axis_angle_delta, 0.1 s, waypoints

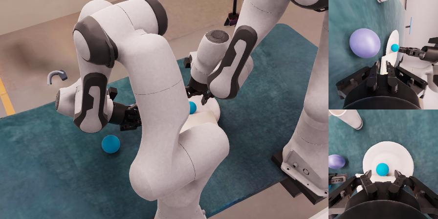R 370 -45 67, 17 10 -98, -28 -95 -14, 74. L 390 133 50, -26 -82 -51, -15 -49 86, 22. Camera -459 564 1118, 59 -35 -73, -51 -86 0

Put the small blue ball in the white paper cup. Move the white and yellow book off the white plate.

right position: 0.4 0.1 -0.3; rotation: -0.17 -0.99 0.00 0.2; gripper: 7.4
left position: 0.0 0.0 0.0; rotation: 0.52 -0.10 -0.85 0.2
